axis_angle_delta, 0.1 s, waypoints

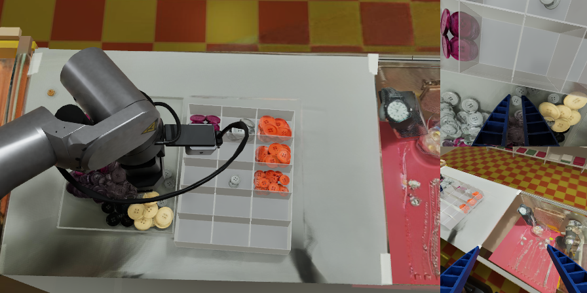R 239 -410 223, 73 32 -61, 39 -92 -1, 102. L 424 107 15, 1 -9 -100, -100 -9 0, 16. Camera 126 19 888, 35 -2 -93, -6 -100 0

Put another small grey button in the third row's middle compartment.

left position: -0.4 -0.8 5.1; rotation: -0.01 0.01 1.00 10.5; gripper: 0.2
